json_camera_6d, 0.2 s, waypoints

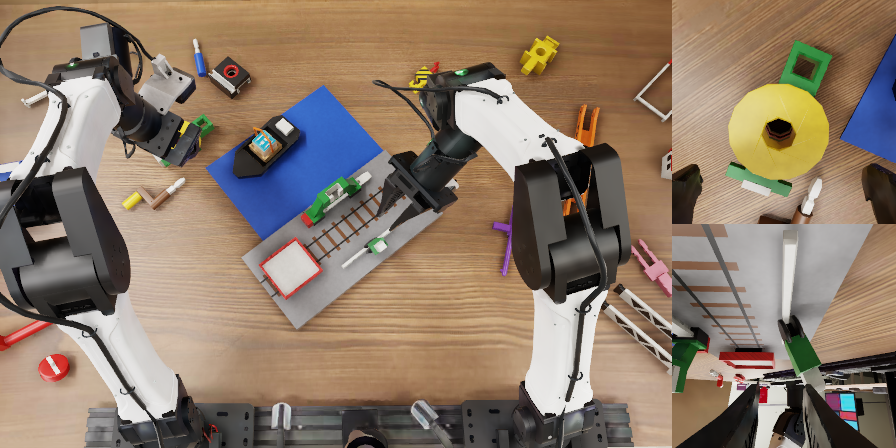R 81 -10 853, -54 65 54, 64 73 -24, 25. L -271 -140 910, 13 9 99, 89 43 -15, 89. Camera 890, -1 -31 -95
{"right": {"position": [0.081, -0.010, 0.853], "rotation": [0.551, -0.212, 0.807, 0.639, 0.729, -0.244], "gripper": 0.025}, "left": {"position": [-0.271, -0.140, 0.910], "rotation": [0.437, -0.899, 0.026, 0.891, 0.428, -0.153], "gripper": 0.089}}

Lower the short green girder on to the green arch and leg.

{"right": {"position": [0.081, -0.009, 0.853], "rotation": [0.552, -0.210, 0.807, 0.638, 0.730, -0.246], "gripper": 0.025}, "left": {"position": [-0.268, -0.143, 0.924], "rotation": [0.435, -0.900, 0.022, 0.891, 0.428, -0.151], "gripper": 0.090}}
